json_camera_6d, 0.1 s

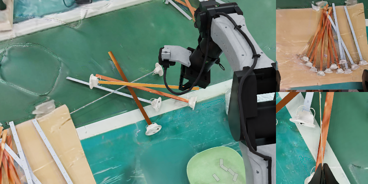R 118 -16 932, -35 59 73, 14 -74 66, 2. L -324 148 546, -12 8 99, 94 -30 14, 98. Camera 848, -3 -53 -84
{"right": {"position": [0.118, -0.016, 0.932], "rotation": [-0.925, -0.333, -0.181, 0.135, -0.737, 0.663], "gripper": 0.002}, "left": {"position": [-0.324, 0.148, 0.546], "rotation": [-0.313, -0.949, 0.037, 0.942, -0.305, 0.140], "gripper": 0.098}}

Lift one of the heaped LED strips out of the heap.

{"right": {"position": [0.081, -0.038, 0.882], "rotation": [-0.821, -0.565, -0.078, 0.358, -0.617, 0.701], "gripper": 0.000}, "left": {"position": [-0.324, 0.148, 0.546], "rotation": [-0.312, -0.949, 0.037, 0.942, -0.305, 0.140], "gripper": 0.098}}
